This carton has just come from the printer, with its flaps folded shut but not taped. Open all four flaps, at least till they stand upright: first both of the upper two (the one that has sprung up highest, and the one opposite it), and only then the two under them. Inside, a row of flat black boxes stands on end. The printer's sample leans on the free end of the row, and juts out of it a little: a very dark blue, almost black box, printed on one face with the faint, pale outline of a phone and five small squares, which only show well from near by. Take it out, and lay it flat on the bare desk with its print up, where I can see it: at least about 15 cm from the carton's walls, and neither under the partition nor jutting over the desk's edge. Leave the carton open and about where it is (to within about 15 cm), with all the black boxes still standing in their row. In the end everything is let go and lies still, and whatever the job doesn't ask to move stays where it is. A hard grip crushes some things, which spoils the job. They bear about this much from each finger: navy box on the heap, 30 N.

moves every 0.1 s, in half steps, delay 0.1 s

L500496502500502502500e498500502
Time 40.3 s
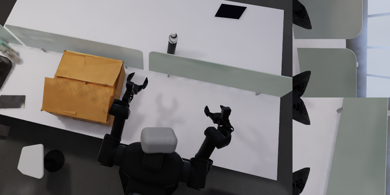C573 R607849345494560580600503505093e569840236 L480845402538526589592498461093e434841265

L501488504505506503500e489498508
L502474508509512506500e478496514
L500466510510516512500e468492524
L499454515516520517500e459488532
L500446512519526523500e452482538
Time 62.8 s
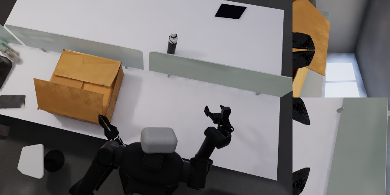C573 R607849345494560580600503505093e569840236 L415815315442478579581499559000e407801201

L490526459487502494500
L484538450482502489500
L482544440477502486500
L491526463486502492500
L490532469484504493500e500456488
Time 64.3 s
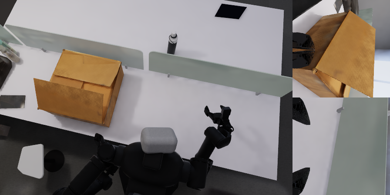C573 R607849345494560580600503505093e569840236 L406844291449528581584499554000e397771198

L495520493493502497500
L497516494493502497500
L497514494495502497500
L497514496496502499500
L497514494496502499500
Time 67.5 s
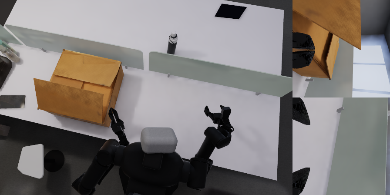C573 R607849345494560580600503505093e569840236 L428838336458507591591500542000e407812210

L483492558505478503500
L483484569509476502500e534576573
L471478563509478502500e519560576
L465474560509480504500
L460476548509480504500
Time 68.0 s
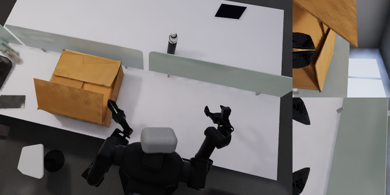C573 R607849345494560580600503505093e569840236 L423835350442502582582500558000e414827223

L453468529509486506500
L442454515512490508500e477498521
L457442488512494510500e469486498
L479434465512496510500
L489442443512498508500
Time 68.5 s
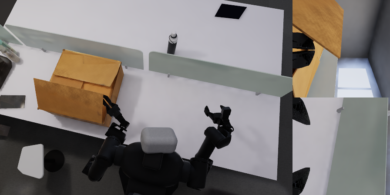C573 R607849345494560580600503505093e569840236 L412824353435490575576500566000e413829228

L490444435512498510500
L489460431508498511500
L489470433508498509500e498456437
L489482445505498505500e508466446
L487492441
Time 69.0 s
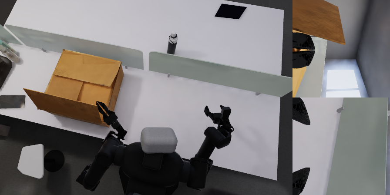C573 R607849345494560580600503505093e569840236 L410813339435478573575500566000e409820217

L487492433502500502500
L488496439
L487508441496500499500e504442448
L486514436493500495500e508432444
L486516439491500496500
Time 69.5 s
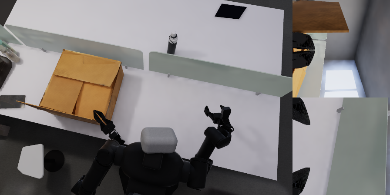C573 R607849345494560580600503505093e569840236 L407812322435477573575499566000e408806204

L485524442488502492500
L484532440486504489500
L486532446484502491500
L484540450482504489500e495430476
L482548448481504485500e493428483
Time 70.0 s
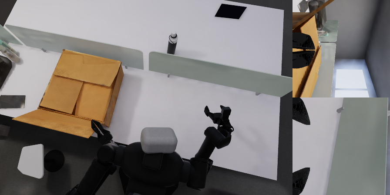C573 R607849345494560580600503505093e569840236 L403819308436491576577499564000e406788196

L483544452481502487500
L484548460481504487500
L484556458479506486500
L485550462482506489500
L486552468482506489500
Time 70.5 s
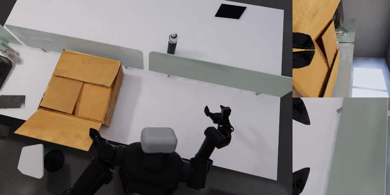C573 R607849345494560580600503505093e569840236 L399831297439512579579499561000e401774195

L486558472481506487500
L489552474484504489500e487480509
L495530483491502496500e498490500
L493526487493502497500
L494530489491502496500
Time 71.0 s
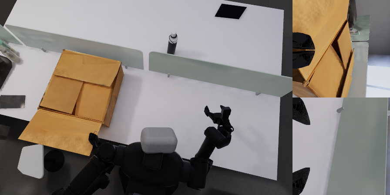C573 R607849345494560580600503505093e569840236 L396842291443526578581499559000e397768197

L496528489491502496500
L496522491493502495500
L497520493495502495500
L499516494495502497500
L498516492
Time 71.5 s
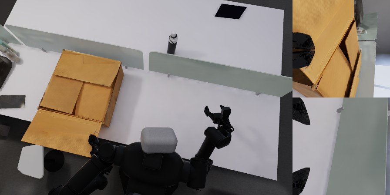C573 R607849345494560580600503505093e569840236 L395848289446532578582499557000e394768200

L497516493495502497500
L497516493495502497500
L499510496e502496498
L500506498
hold
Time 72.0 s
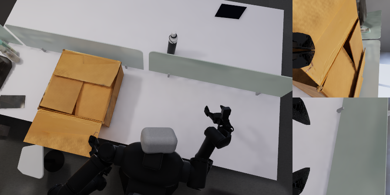C573 R607849345494560580600503505093e569840236 L395851288448536578583499556000e392767202

hold
hold
L493468526500508500500
L486432554502518502500
L494440573504522501500
L499468571502520502500
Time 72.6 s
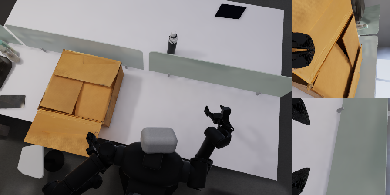C573 R607849345494560580600503505093e569840236 L392844294453535581587499550000e388760207

L504478573502520502500e471482540
L504484573502518502500e475486537
L504486573502518502500
L506486574502518500500
L506490574502518500500
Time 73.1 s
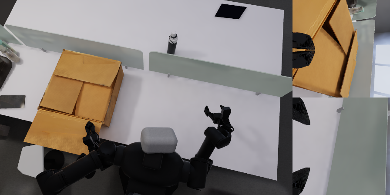C573 R607849345494560580600503505093e569840236 L392840312467534588593499536000e380756218

L508492576502518502500
L506494574502518502500e485504529
L508496574502516502500e488508525
L504498575502514502500
L510498575502516500500
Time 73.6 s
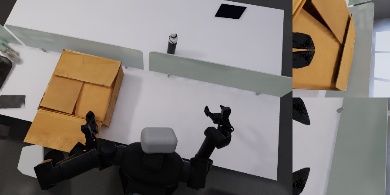C573 R607849345494560580600503505093e569840236 L393840331479534592597499522000e375757228

L508502574502514502500
L510506573502512502500
L510506573502512500500e490528531
L512506573502514500500e491530528
L508506574502512502500
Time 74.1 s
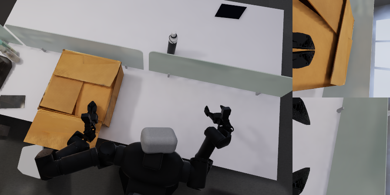C573 R607849345494560580600503505093e569840236 L395842349490534594599499511000e371761238

L509506568502510502500
L508502543502508500500
L507504535500506500500
L502506534500506500500
L507502535502506500500
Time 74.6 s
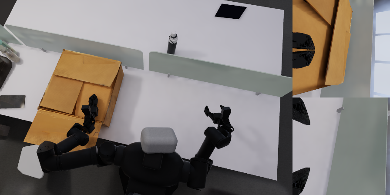C573 R607849345494560580600503505093e569840236 L396844362497534594600499504000e369766246

L503504528500504502500
L506502523
L503500518502504500500e501510504
L503500516e500510502
L501504514
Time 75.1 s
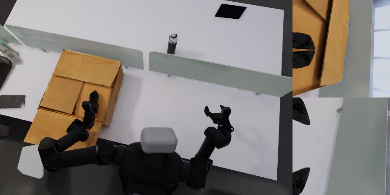C573 R607849345494560580600503505093e569840236 L397845368500533594600499500000e368768250

L505504513500504500500
L505504513
L500502508
L503498504
hold
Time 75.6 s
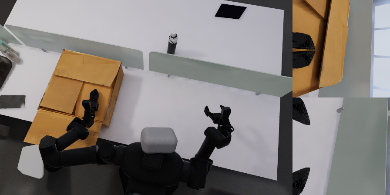C573 R607849345494560580600503505093e569840236 L397846371502533594600499499000e368769253

hold
L504508520
L506516540
L507514549
L507512549
L507506549
